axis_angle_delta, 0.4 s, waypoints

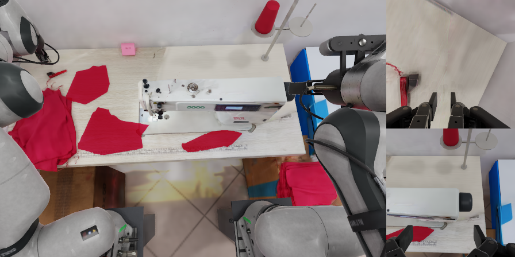R 349 -332 399, 47 2 -88, 2 -100 -1, 89. L 711 573 45, 11 16 -98, 89 42 17, 24. Camera 79 2 926, 31 -5 -95, -6 -100 4

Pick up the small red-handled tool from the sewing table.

left position: -2.5 -4.3 -0.3; rotation: -0.46 0.88 -0.12 3.9; gripper: 2.4
